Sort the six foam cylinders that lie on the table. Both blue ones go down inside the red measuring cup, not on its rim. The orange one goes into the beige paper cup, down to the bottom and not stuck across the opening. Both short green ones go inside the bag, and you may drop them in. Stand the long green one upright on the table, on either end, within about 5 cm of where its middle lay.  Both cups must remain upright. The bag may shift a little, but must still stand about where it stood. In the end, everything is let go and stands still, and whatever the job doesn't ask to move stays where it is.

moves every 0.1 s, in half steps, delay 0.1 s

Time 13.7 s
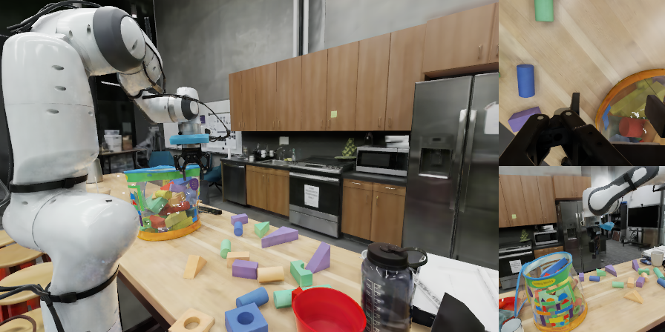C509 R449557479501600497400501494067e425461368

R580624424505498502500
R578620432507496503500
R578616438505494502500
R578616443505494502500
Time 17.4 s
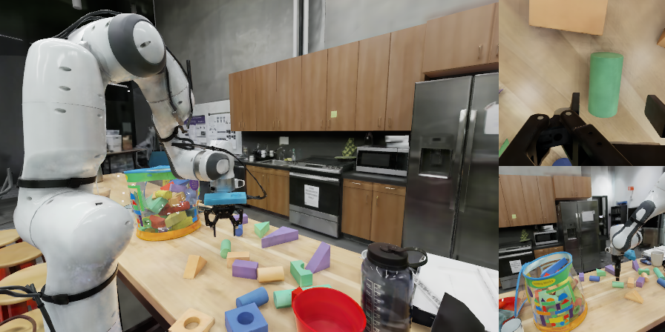C509 R475602457499600499400499493067e436464375

R503592503
R505572504
R507544505
R508524506502502495500
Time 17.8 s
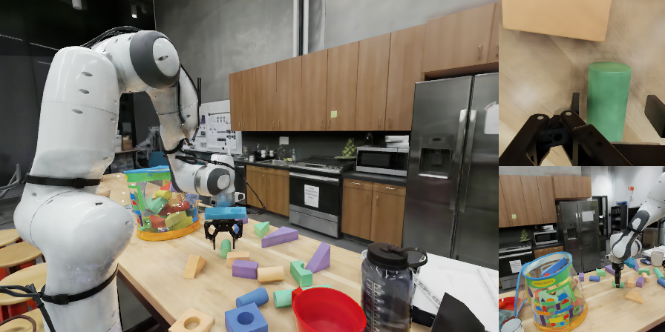C509 R474613457497600498400497493067e439467381

R508512506502500495500
R510508507502500495500
R510508507502500495500
R510508507502500495500
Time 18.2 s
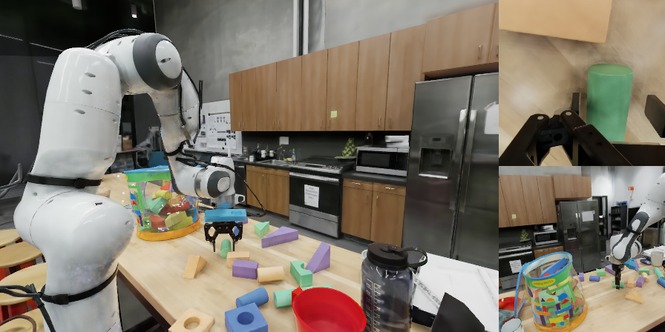C509 R474613457498600499400498493067e440468382

R507510505
R504510502
R503508499
R501506498
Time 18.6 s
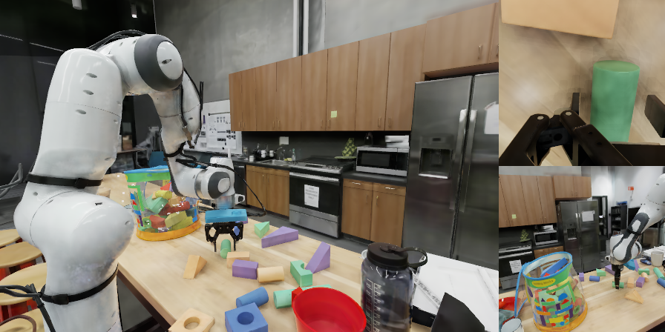C509 R475614458499600499400499493067e440468383

hold
hold
hold
hold
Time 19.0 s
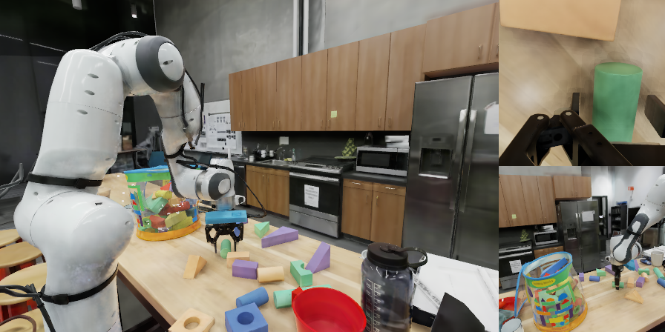C509 R475615458500600499400500493067e441469383

hold
hold
hold
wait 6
R500496500500502500460
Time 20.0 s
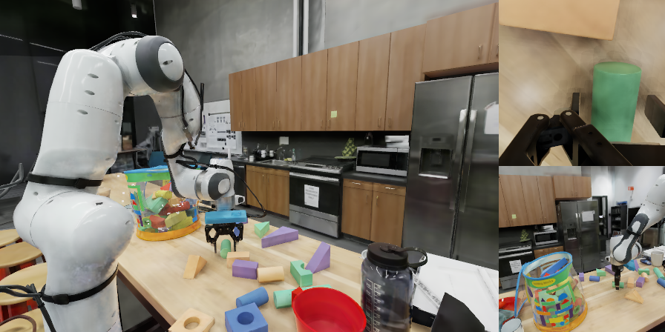C509 R475615458500600499400500493067e440469383

R500496500500502500460
R500496500500500500460
R500496500500500500460
R500498500500500500460
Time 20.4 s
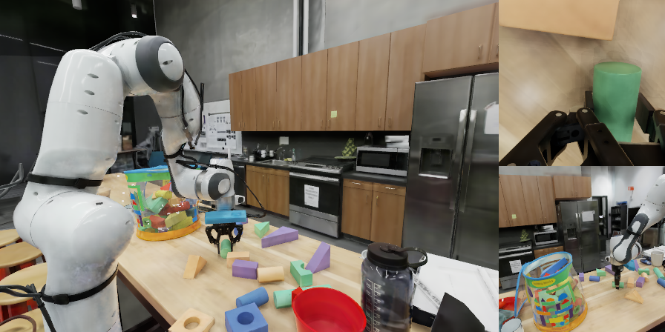C509 R475615458500600499400500494038e440469383

R500498500500500500462
R501498498500500500463
R499500497500500500463
R499500497500500500463
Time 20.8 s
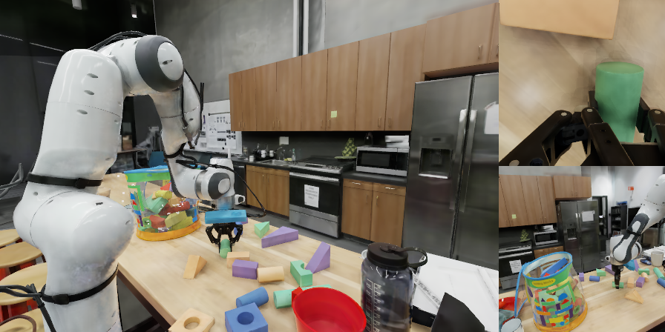C509 R475614458500600499400500494037e440468382

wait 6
R495480502
R493460506
R477426518
R461398529
R440362548
R423338564
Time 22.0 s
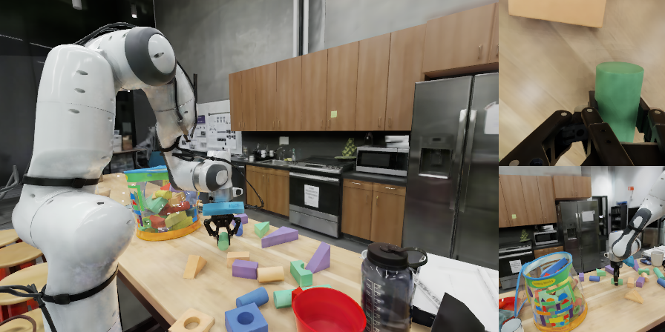C509 R472603461501600500400501493037e435465377

R413324573
R410322576
R409330578
R411338578
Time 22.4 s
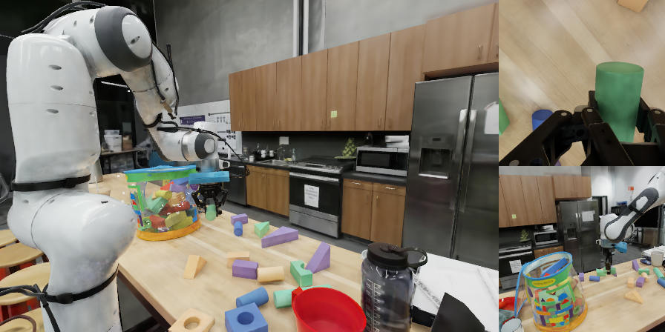C509 R459577471502600501400502493037e427461368

R412346579498502505490
R412350579498502505490
R409356582497500507490
R405362587497500507490
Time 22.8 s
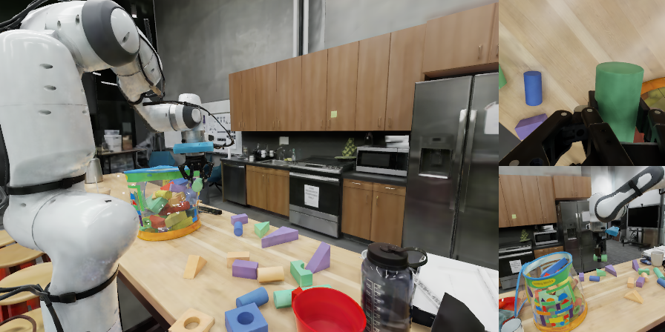C509 R446553481503600501400503493037e423460365

R396382596497500507490
R390404611497500507490
R382440623495500507490
R382470634493500506490
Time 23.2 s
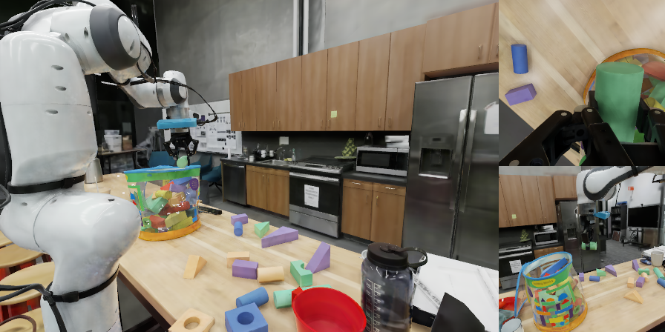C509 R430533492502600503400503493037e423462371

R381500640493500506490
R381518644493500506490
R394532635493502506490
R405538624493502506490
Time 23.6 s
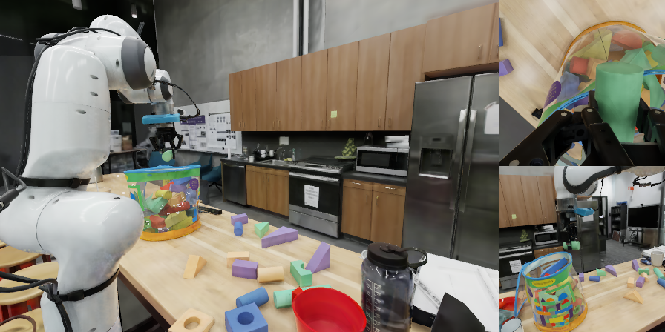C509 R411532508503600502400503493037e423468386

R431538601495502507490
R454536580495502507490
R478526554495502507490
R493516536495502507490
